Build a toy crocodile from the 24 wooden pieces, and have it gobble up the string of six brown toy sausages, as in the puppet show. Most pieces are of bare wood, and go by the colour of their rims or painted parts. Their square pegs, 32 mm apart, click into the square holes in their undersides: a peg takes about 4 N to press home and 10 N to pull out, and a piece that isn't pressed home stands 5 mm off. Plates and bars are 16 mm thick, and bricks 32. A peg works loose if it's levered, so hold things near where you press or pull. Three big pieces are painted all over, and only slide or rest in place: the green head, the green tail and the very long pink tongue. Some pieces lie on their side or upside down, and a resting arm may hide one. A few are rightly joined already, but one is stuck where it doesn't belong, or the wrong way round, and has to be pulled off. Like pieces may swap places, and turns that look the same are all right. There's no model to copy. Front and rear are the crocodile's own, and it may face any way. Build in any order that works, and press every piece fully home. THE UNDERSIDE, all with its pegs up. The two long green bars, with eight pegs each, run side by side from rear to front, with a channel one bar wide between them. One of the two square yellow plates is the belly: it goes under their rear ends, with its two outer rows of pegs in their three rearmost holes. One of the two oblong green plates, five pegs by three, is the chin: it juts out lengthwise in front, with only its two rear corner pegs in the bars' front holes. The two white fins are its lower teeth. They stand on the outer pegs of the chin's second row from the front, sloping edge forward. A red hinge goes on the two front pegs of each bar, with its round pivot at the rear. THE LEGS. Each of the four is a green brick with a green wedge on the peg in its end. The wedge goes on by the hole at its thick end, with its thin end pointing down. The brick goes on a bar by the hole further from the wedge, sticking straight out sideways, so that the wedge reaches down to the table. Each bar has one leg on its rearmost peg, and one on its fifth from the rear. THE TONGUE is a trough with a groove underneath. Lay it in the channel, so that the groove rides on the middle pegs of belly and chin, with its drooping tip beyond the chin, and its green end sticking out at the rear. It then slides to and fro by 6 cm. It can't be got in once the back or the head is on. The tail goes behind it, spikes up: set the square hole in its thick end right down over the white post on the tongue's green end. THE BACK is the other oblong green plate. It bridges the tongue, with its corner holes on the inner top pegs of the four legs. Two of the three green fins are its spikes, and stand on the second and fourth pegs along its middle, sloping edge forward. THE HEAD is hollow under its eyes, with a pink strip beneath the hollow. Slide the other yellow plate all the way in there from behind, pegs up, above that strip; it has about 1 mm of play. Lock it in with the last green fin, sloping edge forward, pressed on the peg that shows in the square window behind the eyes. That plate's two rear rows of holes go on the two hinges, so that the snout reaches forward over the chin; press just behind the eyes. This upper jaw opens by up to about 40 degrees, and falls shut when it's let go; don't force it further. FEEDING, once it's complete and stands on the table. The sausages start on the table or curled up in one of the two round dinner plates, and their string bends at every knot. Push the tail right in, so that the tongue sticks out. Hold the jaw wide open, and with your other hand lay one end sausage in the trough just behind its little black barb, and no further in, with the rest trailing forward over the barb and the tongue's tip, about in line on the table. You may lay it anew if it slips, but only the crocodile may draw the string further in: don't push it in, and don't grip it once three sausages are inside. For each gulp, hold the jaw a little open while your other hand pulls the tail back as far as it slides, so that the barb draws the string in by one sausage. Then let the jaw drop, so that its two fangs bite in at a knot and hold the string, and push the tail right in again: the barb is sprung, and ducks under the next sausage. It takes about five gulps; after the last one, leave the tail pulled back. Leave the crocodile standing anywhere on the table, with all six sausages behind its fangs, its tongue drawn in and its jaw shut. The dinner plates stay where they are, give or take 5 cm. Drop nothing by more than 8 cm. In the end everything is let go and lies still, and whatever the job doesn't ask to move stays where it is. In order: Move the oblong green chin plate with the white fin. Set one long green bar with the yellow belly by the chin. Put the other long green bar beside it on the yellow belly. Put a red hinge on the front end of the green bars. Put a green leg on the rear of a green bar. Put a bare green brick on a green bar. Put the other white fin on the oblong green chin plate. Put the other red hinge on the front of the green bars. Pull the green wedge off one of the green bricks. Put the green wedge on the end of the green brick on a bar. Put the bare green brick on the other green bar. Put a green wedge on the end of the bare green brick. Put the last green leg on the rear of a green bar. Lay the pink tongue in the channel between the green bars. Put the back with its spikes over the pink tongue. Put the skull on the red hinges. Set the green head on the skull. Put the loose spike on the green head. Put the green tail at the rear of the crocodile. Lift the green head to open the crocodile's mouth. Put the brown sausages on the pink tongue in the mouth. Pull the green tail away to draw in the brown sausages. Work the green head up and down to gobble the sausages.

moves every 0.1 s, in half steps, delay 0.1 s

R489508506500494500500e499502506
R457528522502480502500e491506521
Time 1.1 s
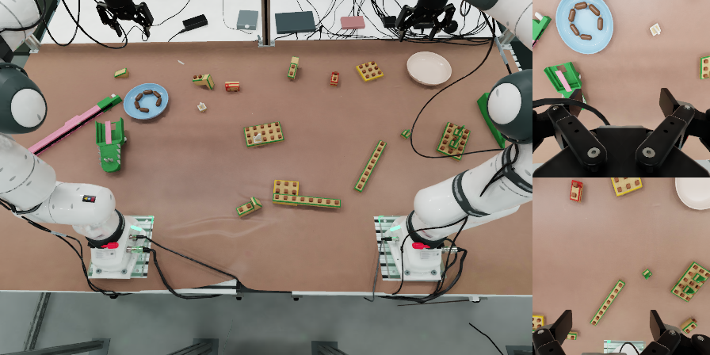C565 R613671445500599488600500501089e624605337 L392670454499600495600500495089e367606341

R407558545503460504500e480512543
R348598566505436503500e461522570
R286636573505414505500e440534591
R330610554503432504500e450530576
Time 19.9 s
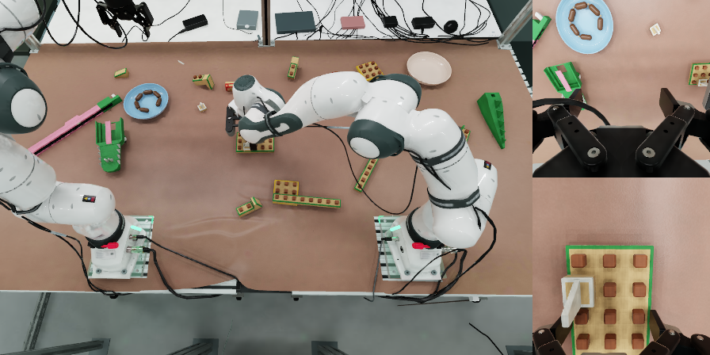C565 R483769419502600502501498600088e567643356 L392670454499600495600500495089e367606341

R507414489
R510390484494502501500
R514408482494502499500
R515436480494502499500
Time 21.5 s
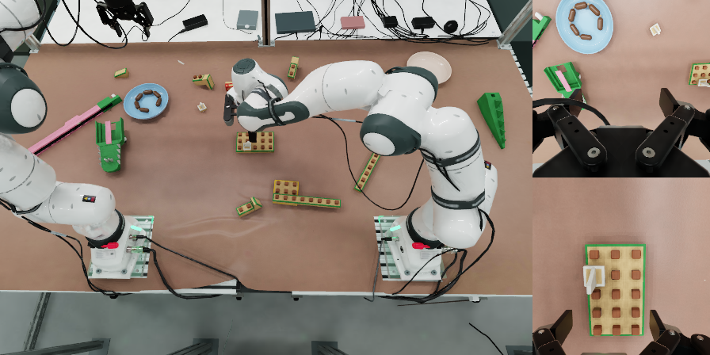C565 R484753417501600500502500600088e571635354 L392670454499600495600500495089e367606341

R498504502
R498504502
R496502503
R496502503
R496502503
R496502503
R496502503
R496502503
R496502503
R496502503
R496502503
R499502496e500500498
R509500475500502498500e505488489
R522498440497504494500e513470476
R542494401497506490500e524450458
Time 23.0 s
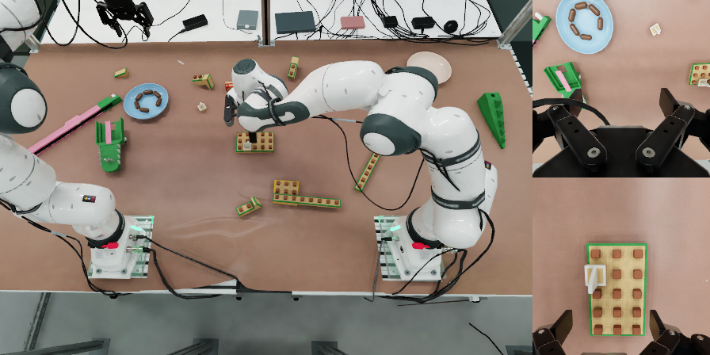C565 R484754415502600499501501600088e571634352 L392670454499600495600500495089e367606341

R565488361498508486500e542426439
R593480331498510484500e560406423
R621474315499510482500e579394414
R649474311503510481500e596390410
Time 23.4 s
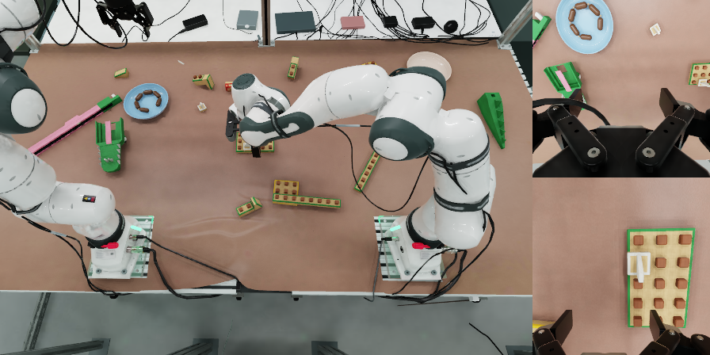C565 R492755394509599494504505600088e575627346 L392670454499600495600500495089e367606341

R668478317505508481500e609394412
R682484329509506480500e617404417
R686488346512504482500e621416424
R679492367514504486500e618428435
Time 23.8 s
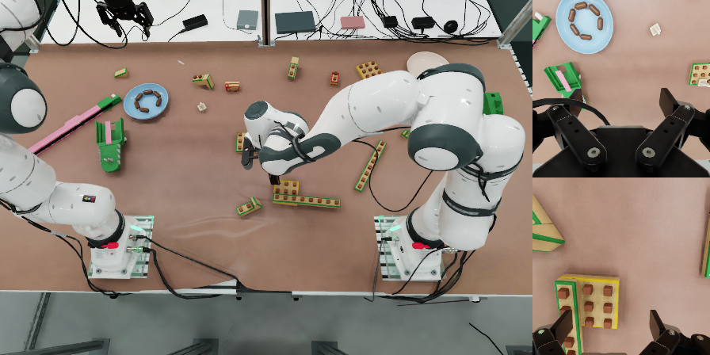C565 R514754366520598492508507599088e586615335 L392670454499600495600500495089e367606341

R660494392512502488500e609442444
R634494422513502492500e595456456
R594492454514502496500e572470470
R556492484512500500500e552480481
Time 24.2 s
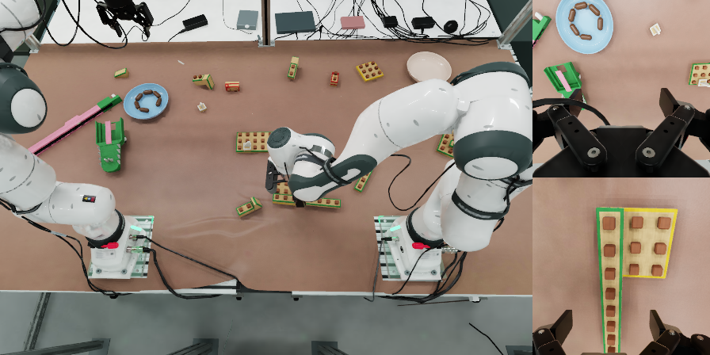C565 R534755349526596493510505599088e597609328 L392670454499600495600500495089e367606341

R531490504512500500500
R516492512510500503500
R510492515510500503500
R510492513510500501500
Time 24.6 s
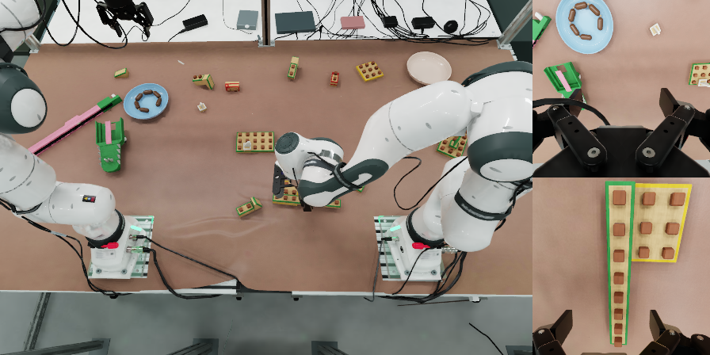C565 R536755348526596493510505599088e600607327 L392670454499600495600500495089e367606341

R510492511510500501500
R509492509508500501500
R507494503506500501500
R504494501
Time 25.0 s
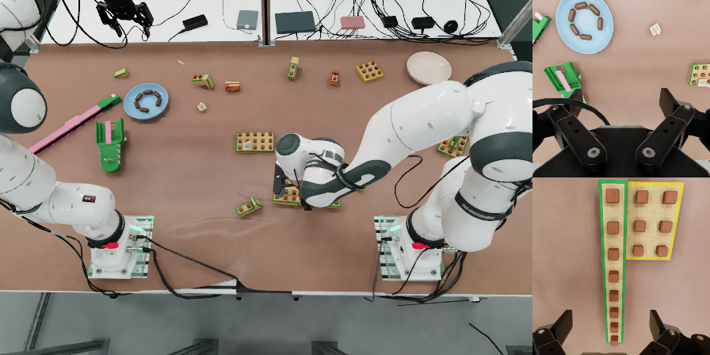C565 R537754350526596497510501599088e601607327 L392670454499600495600500495089e367606341

R502496502
hold
hold
hold
